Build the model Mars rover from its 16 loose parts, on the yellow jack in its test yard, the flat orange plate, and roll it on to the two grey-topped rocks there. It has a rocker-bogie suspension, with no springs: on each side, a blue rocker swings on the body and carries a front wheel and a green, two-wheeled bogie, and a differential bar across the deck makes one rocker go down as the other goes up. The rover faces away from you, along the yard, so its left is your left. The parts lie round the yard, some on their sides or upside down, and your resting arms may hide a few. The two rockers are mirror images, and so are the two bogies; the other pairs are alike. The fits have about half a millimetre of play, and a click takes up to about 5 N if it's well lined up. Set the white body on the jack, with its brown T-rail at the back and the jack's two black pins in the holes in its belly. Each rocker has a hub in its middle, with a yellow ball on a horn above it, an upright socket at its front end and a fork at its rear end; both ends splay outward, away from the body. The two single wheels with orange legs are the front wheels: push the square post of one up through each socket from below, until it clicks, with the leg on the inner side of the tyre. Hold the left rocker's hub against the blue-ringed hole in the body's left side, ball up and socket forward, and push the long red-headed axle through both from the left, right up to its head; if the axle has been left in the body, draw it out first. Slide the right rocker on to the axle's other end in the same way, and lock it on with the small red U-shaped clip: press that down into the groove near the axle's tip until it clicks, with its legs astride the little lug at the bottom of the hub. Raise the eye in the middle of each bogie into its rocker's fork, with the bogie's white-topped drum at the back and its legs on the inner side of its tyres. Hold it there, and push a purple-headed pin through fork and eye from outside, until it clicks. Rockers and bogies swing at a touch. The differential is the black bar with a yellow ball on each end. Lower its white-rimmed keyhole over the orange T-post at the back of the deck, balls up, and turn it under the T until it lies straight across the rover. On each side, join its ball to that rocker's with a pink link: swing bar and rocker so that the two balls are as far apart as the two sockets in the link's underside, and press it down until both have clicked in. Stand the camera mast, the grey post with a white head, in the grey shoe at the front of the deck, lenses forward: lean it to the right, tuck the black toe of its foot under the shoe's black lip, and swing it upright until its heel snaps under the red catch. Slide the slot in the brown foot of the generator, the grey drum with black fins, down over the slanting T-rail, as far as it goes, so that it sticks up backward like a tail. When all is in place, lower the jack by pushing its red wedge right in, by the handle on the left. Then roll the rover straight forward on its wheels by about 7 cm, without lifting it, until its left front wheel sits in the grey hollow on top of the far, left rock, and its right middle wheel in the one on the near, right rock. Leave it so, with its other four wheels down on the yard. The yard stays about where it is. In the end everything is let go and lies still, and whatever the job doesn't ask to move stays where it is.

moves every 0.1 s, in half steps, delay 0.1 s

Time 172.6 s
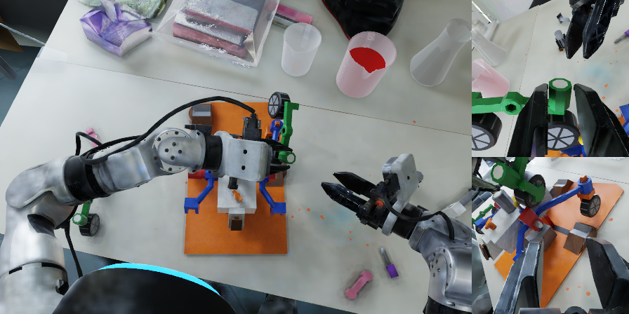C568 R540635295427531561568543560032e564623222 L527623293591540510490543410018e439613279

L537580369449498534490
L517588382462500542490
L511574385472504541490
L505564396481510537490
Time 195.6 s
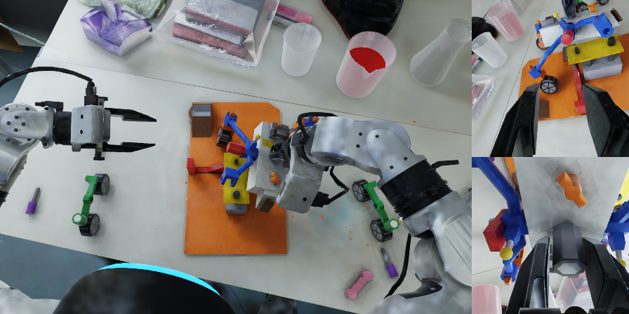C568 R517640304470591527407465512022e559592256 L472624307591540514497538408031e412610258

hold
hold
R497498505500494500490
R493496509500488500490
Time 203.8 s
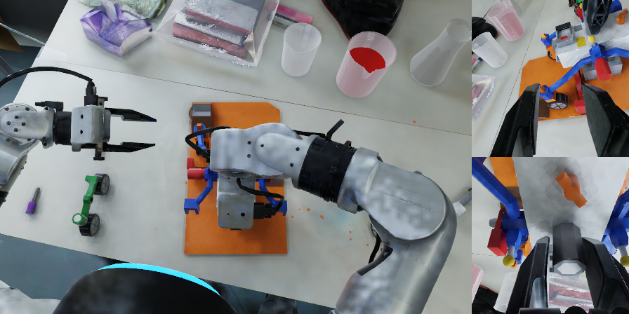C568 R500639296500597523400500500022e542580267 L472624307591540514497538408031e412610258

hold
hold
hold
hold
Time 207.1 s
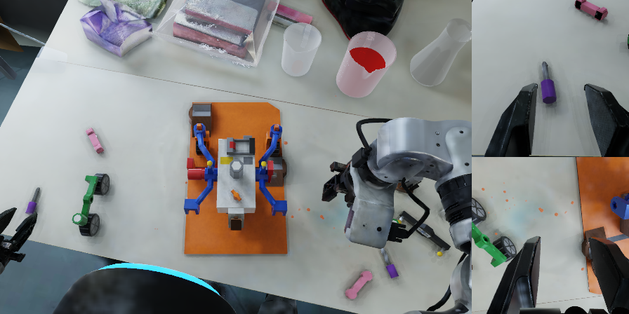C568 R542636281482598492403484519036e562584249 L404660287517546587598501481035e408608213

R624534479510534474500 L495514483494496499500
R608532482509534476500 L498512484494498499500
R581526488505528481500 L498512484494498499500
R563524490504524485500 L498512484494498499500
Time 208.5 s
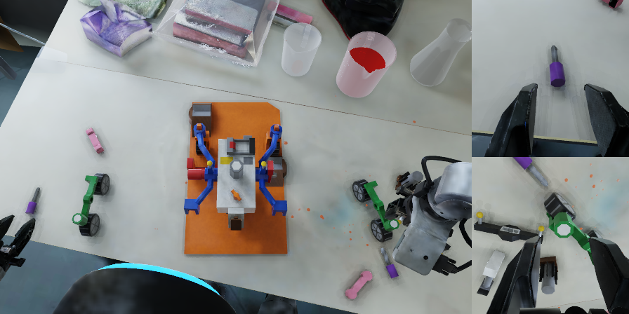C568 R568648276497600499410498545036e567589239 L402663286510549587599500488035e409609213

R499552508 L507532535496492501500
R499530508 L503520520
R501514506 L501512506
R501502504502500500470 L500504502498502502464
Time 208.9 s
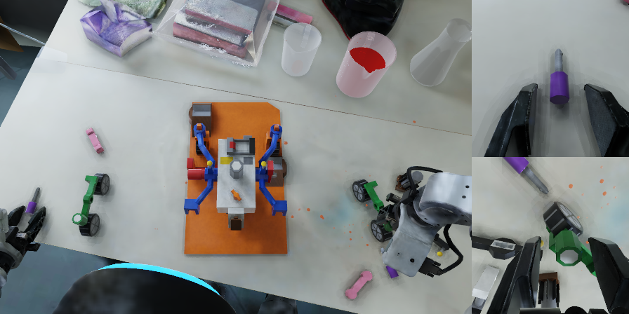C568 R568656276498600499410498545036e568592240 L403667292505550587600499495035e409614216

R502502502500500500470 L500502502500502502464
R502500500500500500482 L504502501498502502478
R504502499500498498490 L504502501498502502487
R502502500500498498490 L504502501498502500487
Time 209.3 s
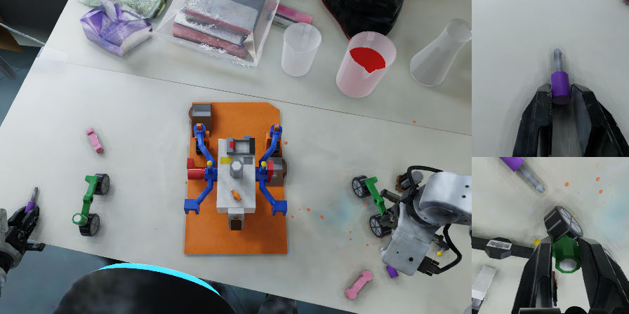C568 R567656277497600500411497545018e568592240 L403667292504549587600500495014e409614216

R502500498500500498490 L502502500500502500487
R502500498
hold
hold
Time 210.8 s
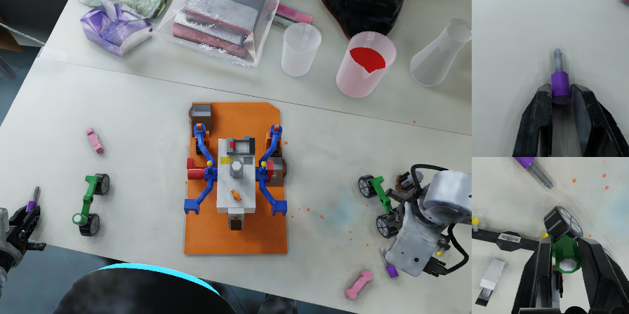C568 R568652277499600501411499545018e568590239 L403667292505549587600500494014e409614216

R383428570533500533490
R374424578536502535490
R366420579536502537490 L504480501500502498490
R366418577536504535490 L510460500500506498490
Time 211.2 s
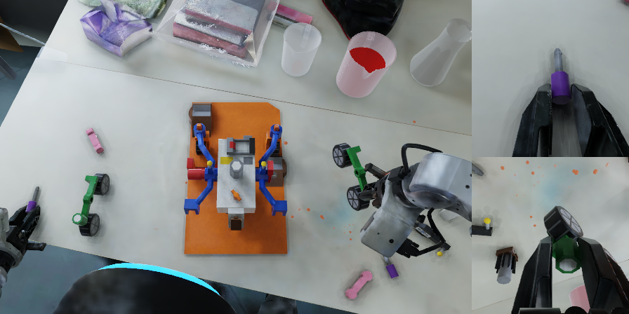C568 R552641287485597517413479545018e567587238 L403667292505550587600501494014e409613216

R359418574532502536490 L532440509502526490490
R359418568532502536490 L551424529507542481490
R355426556525500535490e486508543 L562424535509552476490
R355430546523500533490e483512547 L565432531504554475490
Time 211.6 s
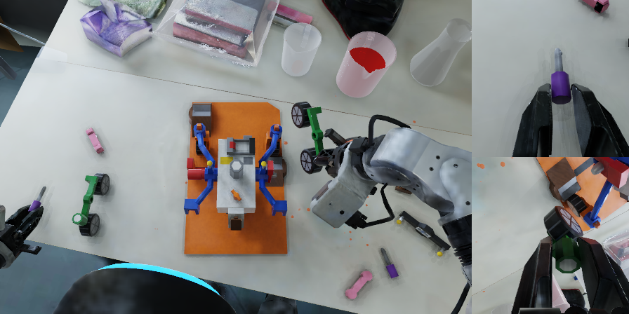C568 R531630298470590533420458543018e566586243 L410661291524553582597493476014e407606218

R347438531517498534490 L564438525503554477490
R347444519513496530490 L562442523501552478490
R344462497504494528490 L566444520499552480490
R344474485498492525490 L565448518495552481490
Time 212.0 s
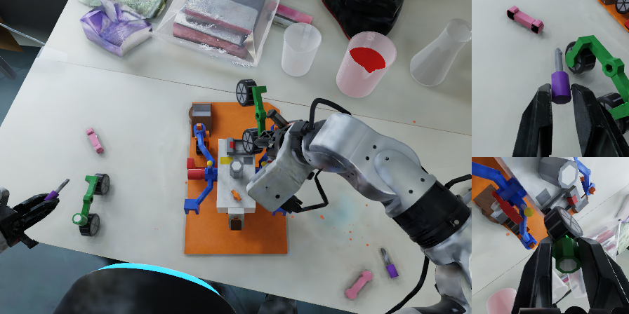C568 R506623303456582537428444540018e561588252 L422653293556550566582479446014e405602225

R355494465490492516490 L569454514491554483490
R367510451485494506490 L570462510488552486490
R387532432477496495490 L567470502486548488490
R399548418474496486490e405514557 L562476497484544490490
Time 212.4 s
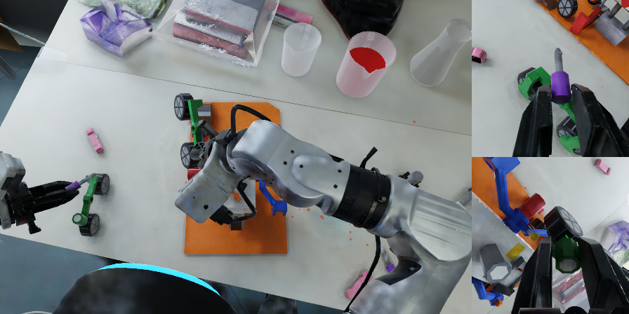C568 R482625295450583527429444542018e549590264 L435646294579547540558468425014e404601234

R424562412472502474490e396514548 L561484491483544494490
R442568410475506467490 L559488489481542497490
R479570416478516459490 L568492482477546495490
R504574420479522455490 L575494476473548494490
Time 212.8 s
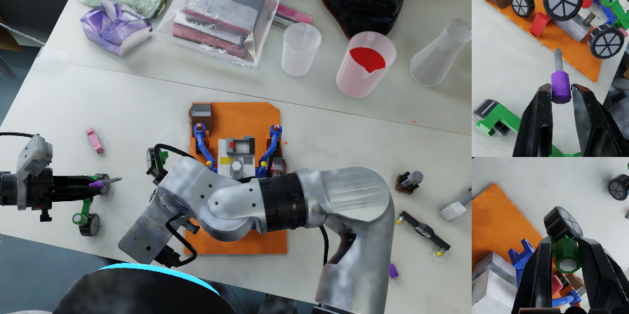C568 R469638279467594509421467552018e532592272 L447643292588545513534457416014e406603243

R528560441486526458490 L580506468466550489490
R536546458490526463490 L579514462461548484490
R537528474496524472490 L568520466463536483490
R529520479497518480490 L552520472469526484490
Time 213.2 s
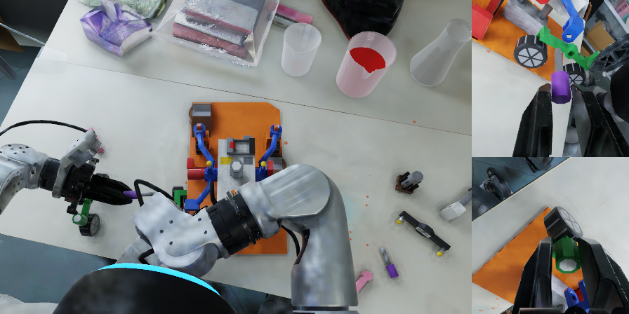C568 R475650268493600501425494566018e520595273 L462644286591536478505438422013e411611254

R520512497500512488490 L542510484482514491490
R513510508501508492490 L540500496495508493490
R502506524 L525490504503504495490
R495504537 L515486508507502495490e502486512
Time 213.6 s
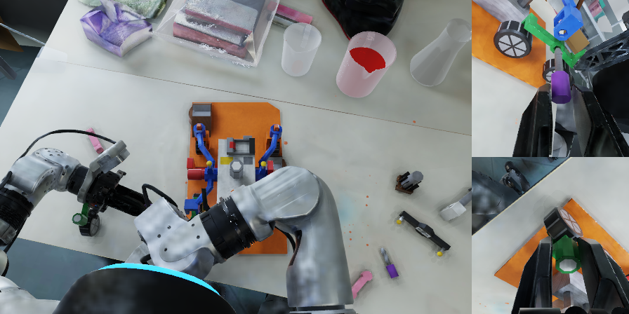C568 R480653268504600499431503573018e518595273 L469648282590528466496427431013e415616258

R490500530503496504490 L508484511508500497490e497482509
R489496518505494505490 L507482509507500495490
R488496504505492505490 L507484509507500493490
R488496502505494505490 L506482511509502493490
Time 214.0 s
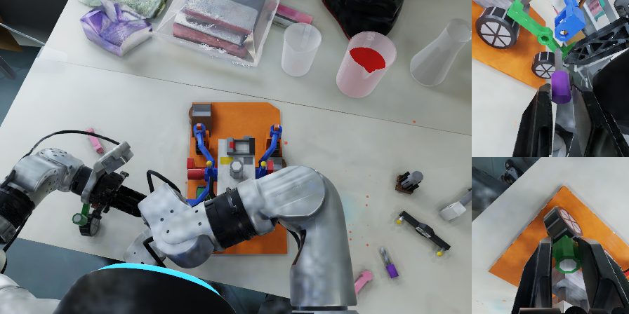C568 R481654272505600498433504574018e519595273 L470648282589528465497427432013e415615259

R488496502505494505490 L504484512507500495490
R486496502503494506490 L503490508
R488496502503494504490 L503494504
R490496501
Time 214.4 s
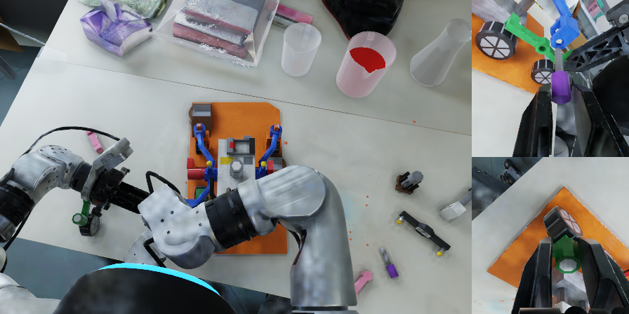C568 R480654271504600499431504573018e519595273 L471646283590527466495429430013e415615259

R494496503
R496496503
hold
hold
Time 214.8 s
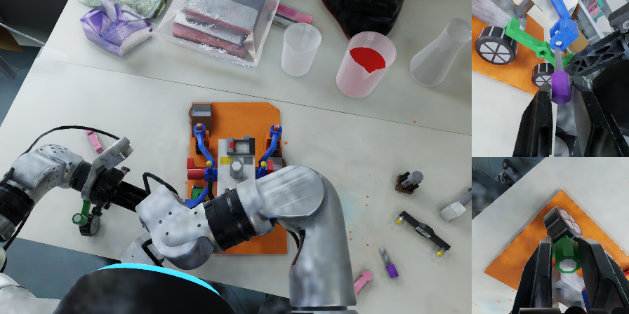C568 R479654271503600499430503572018e519595273 L471646283590527466495429429013e415615259

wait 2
R502488500 L505502495500498498490
R504476501502500500490 L513502490499496496490
R504468499 L513502490
R505468495 L507500495
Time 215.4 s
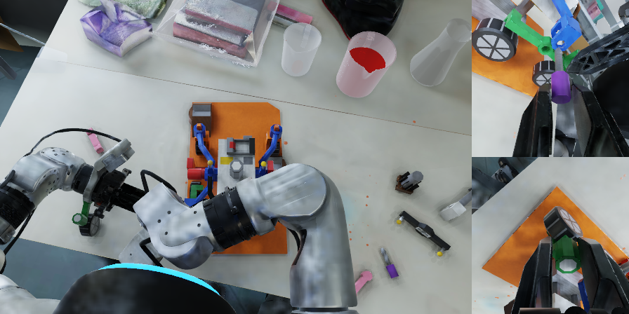C568 R479651272503600501430501571018e519593273 L472646282591526467495429430013e415615258

R503480493
R503492493
R503500495
R503500495
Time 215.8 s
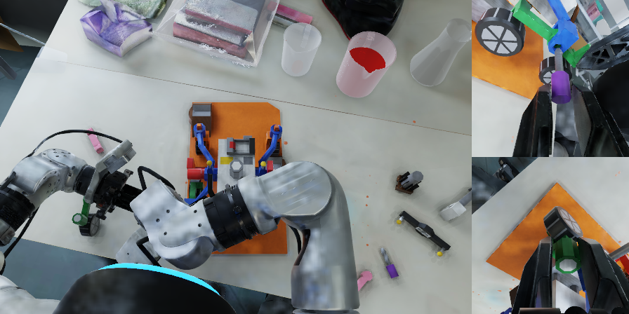C568 R479648272502600502430501571018e519590273 L472646282591526468495429429013e414615258

R503500495
R503500495
hold
hold
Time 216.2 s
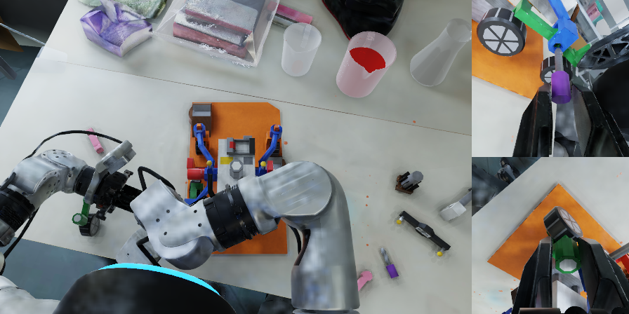C568 R479648272503600501430501571018e520590273 L472646282591525468495429429013e414615258

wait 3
L500498502500502502490
R498500500 L498498502501504504490
hold
L498504498
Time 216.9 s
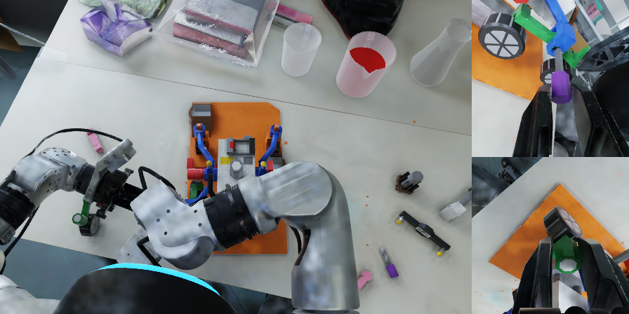C568 R480648272503600500430502572018e520590273 L473645282591526467494430429013e414615258

L502504500
L506504499
L510502500
Re498488498 L514500498
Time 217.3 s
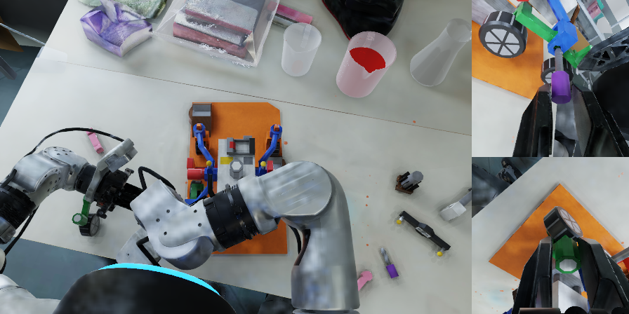C568 R479648272503600500430502572018e519590273 L473646282590527467495429429013e415615259

Re498488498 L510500499
L506500499
L504498499
hold
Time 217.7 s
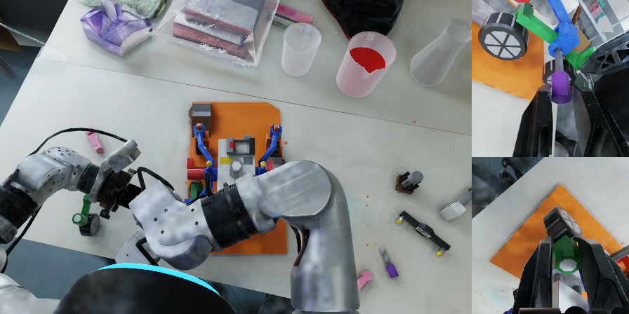C568 R479647271503600500430502572018e519589273 L474646282590527466495430429013e415615259

hold
hold
hold
hold
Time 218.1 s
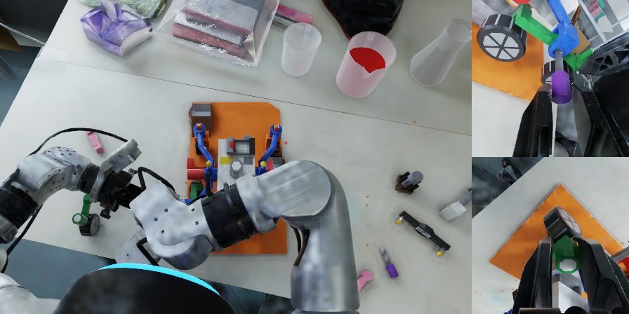C568 R479648271503600500430502572018e519589273 L474646282590527466495429429013e415615259

hold
hold
R498500502502502502490 L506500499
R496500503 L512502498
R496502503 L512502498
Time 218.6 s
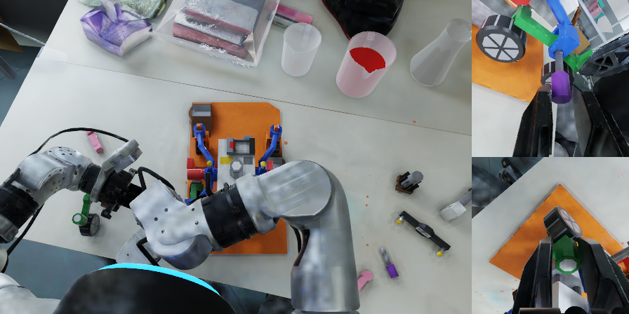C568 R479648272503600501431502572018e519589273 L475646282590527466495430429013e415615259

R496500501 L514500498
R494500501503498504490 L516500498
R492500501 L516498500
R490498501503496504490 L516496498
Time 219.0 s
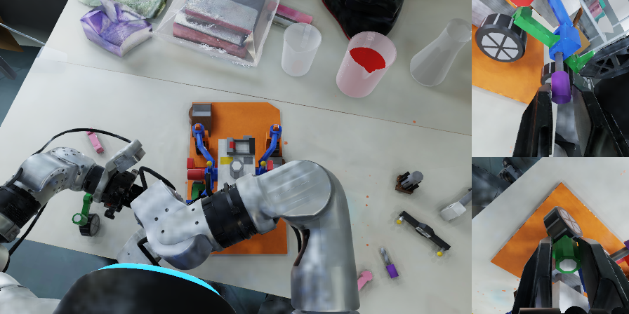C568 R480648272504600500431502572018e519589273 L476646282590528466496429430013e415616259

R500500500500500500490 L500500500500500500490
hold
hold
hold
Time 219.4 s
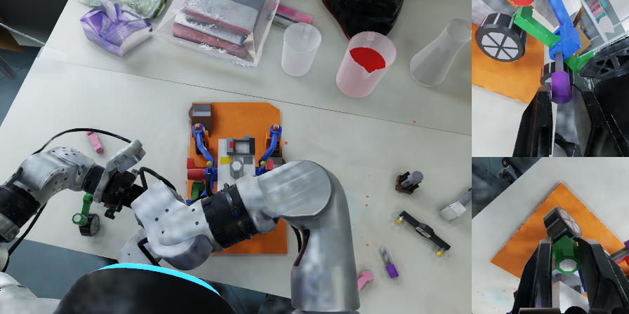C568 R480648272504600501431502572018e519589273 L476646282590529466497429430013e415615259

R500500500500498500490 L490502498499498496490
R502500498500494500490 L479504497501494492490
R502500498500492500490 L481504497499494494490
R504500499502492500490 L488502500
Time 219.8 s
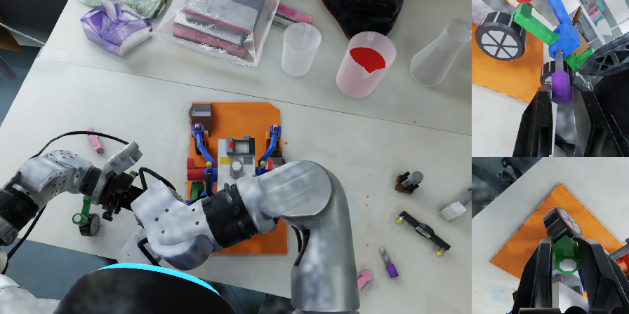C568 R480648272503600501430502572018e519589273 L474647281591526468495429430013e415616258

R504500499500494498490 L498500502
L502500502
L504500501
L508500501
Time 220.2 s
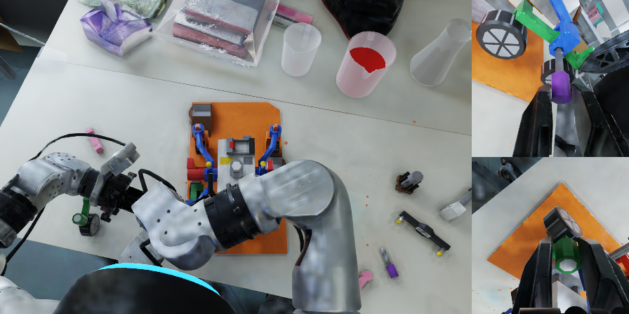C568 R480648271503600501428502569018e520589273 L474647281592525469496429430013e414616258

L504498499
hold
hold
hold
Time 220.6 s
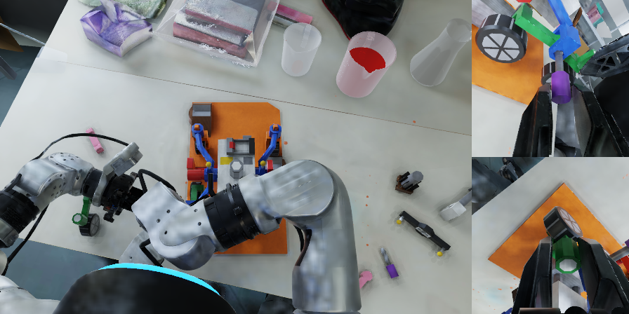C568 R480648271504600500428502569018e520589273 L475647281592525469496429430013e415616258

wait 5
L506502501
R500502498502498500490 L512502500
L514502500
R496500499 L518500499502500498490
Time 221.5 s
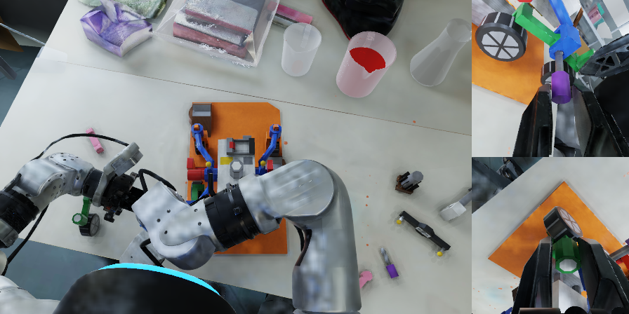C568 R481648271504600501428503569018e520589273 L476647281592526469496428430013e415616258

R492500499 L520500501
R490498500 L522496501
R490498501503496504490 L520496499501500496490
R494498499 L510498499
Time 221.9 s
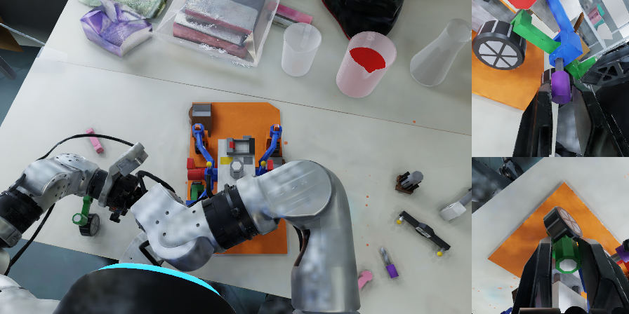C568 R480648271505600501428503569018e519589273 L478647281592525470496429430013e415617258

R494498501 L506498499
R498498500500500500490 L502500498
R502500500 L500502498
hold
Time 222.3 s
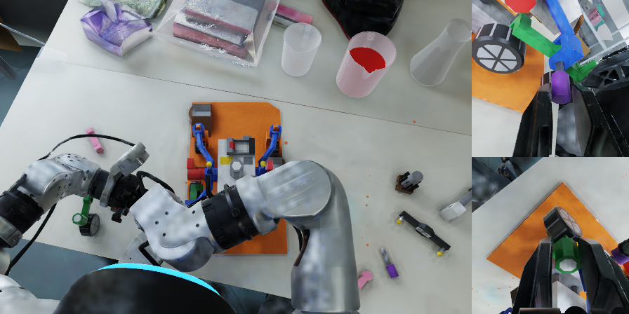C568 R480648271504600502427502569018e519589273 L478646281592525470496429430013e415617258

hold
hold
hold
hold
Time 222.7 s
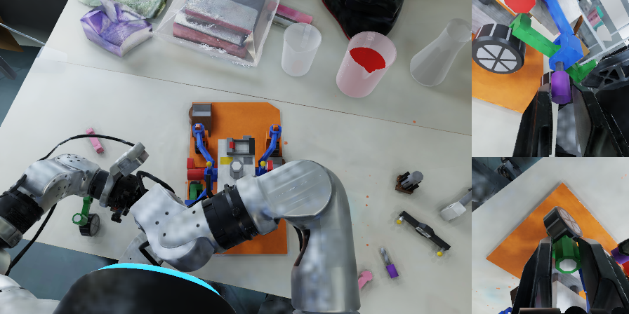C568 R480648271504600502427502568018e519589273 L478646281592524470496429430013e415617258

hold
R498498500498504502490 L506500501500502502490
R494498501499506504490 L512500502
R490498500499504506490 L516498502499502506490
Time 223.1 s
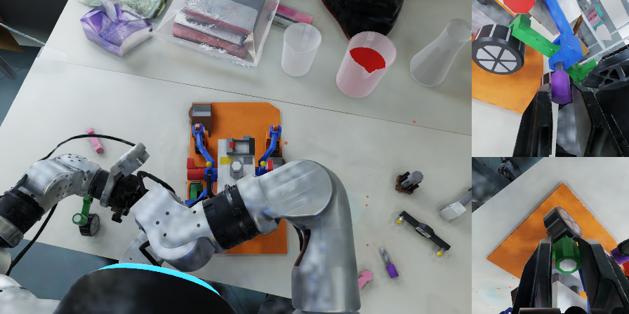C568 R480648271504600501428502569018e519589273 L479646281592524469495429430013e416617258

R490498501501500506490 L516498502501504506490
R486496500503496506490 L516496500500504502490
R484496500503494506490 L516492498500502498490
R486496500503496506490 L510494499
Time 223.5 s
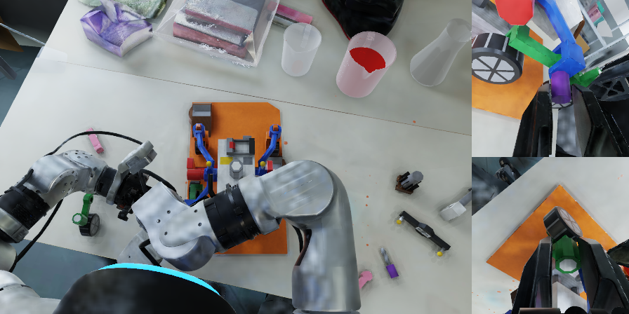C568 R479648271502600501429501570018e520589273 L481646282591526468495429430013e417617260

R486496500503494506490 L510494499
R492498501500498502490 L504498501
R500500500500500500490 L498500502500500502490
hold
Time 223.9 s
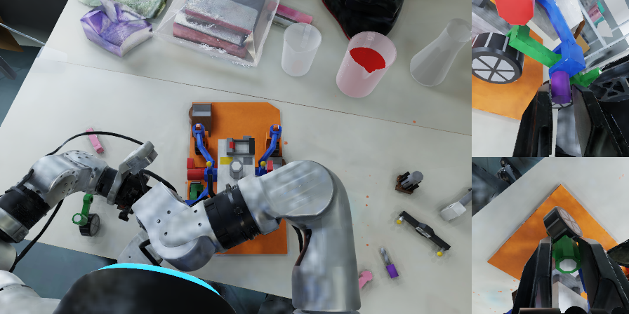C568 R480648271502600501429501570018e520589273 L481646281591526468496429430013e417617260

hold
hold
hold
R500500500500500500514 L500500500502500500514
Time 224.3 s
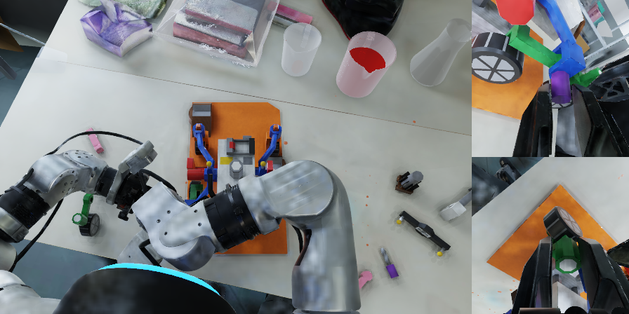C568 R479648271502600501429501570018e520589273 L481646282591526468496428430013e417617260

R500500500500500500513 L500500500502500500513
R502500498498500498510 L500500502500500500511
R502500498
hold
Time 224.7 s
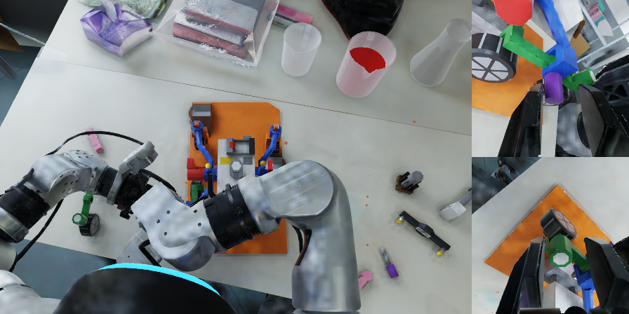C568 R479648272501600502428500570030e520589273 L481646281591527467496429430025e417617260

hold
hold
hold
hold
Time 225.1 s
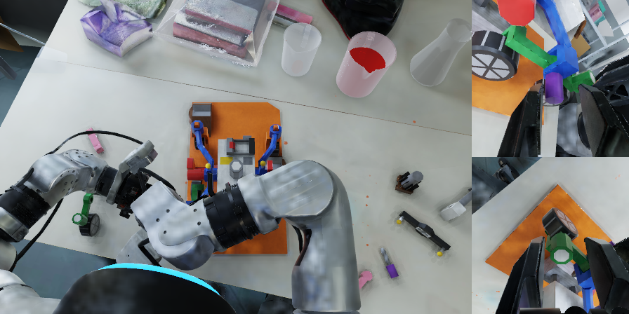C568 R479648272502600501429500570030e520589273 L481646282591527468496429430025e417617260

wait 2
R504476497499504504506 L490498503
R505450495495506509506 L481496507
R532444487485528533500 L469492511504500499514
R555454477471546551500 L462490514510502500514
R583476471463564566500 L452488505538510500509
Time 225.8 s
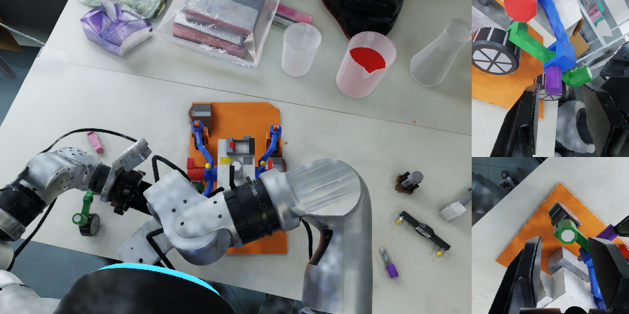C568 R483641271491599495438498578035e529589270 L478646283591527467495429430034e416616260

R586486467464566570500 L447488498565516500500
R593496474471564563500 L445488486591528498500
R590500480478558556500e627530313 L448486479605536498500
R589504489487550546500e582488318 L446488478611544501500
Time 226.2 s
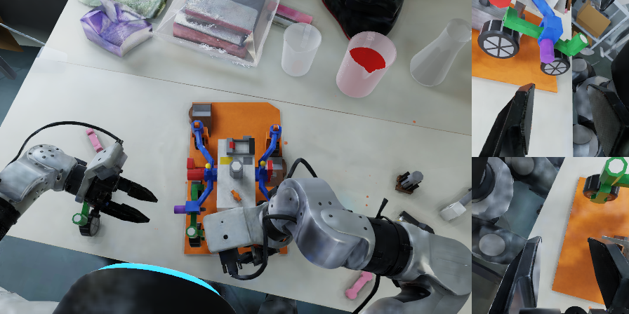C568 R502642266450585484480506598035e561603251 L468645280587539470488458410039e411611254

R588508493490546542500 L446488478614546507500
R591512498498544539500 L446492480611552514500e483434466
R599514501501546534500 L446492480608558520500e490424475
R611514499510552529500 L447494482597568528500
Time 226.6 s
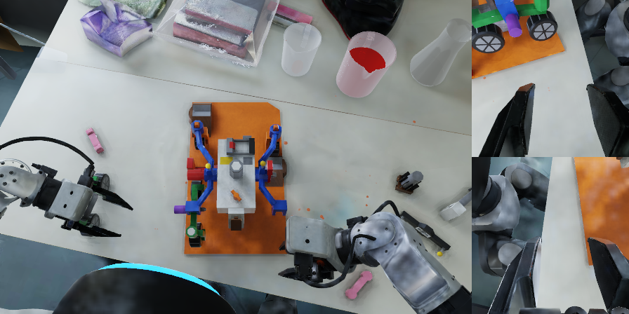C568 R521647262429570495511519598035e570599223 L457647274575562480463516409039e406602246

R619516500516560526500 L444496480588572535500
R629514495525568518500 L442492489580574547500
R635514494532578513500 L446486494573578554500
R641520483533586503500 L456474527579572555500
